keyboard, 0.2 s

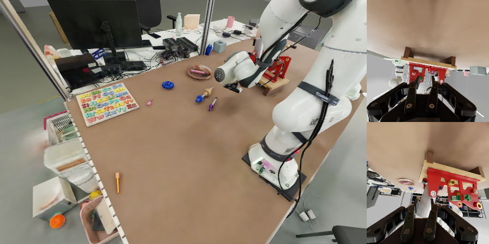R 651 452 1226, -62 47 -62, 75 11 -66, 38. L 457 523 878, 71 34 62, -69 14 71, 38. Camera 669, 5 76 65, 100 -7 0

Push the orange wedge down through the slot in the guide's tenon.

R> d1 w3 i3 q3 j2 x1 L> a19 r3 s17 k2 q2 j1
